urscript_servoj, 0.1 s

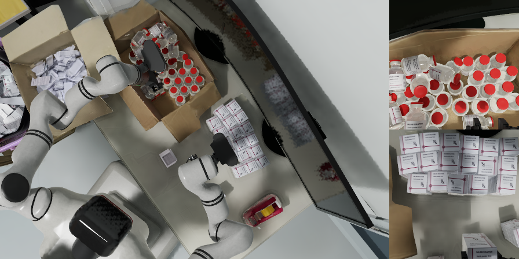R joints 60 107 -99 -91 -128 -121 263, 305 -108 156, 1 -1 -100, -40 -92 0, 40. L joints -50 -103 85 73 144 96 -177, 459 182 133, 28 -14 -95, -44 -90 0, 31. Camera 307 -82 1396, 7 5 -100, 60 -80 0
servoj([1.0545, 1.8747, -1.7354, -1.5829, -2.2423, -2.1140, 4.5851]) # right
rq_move(90) # right
servoj([-0.8764, -1.7962, 1.4793, 1.2808, 2.5094, 1.6743, -3.0913]) # left
rq_move(128) # left

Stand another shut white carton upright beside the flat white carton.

servoj([1.0709, 1.9463, -1.8509, -1.7731, -2.1567, -2.1517, 4.8649]) # right
rq_move(118) # right
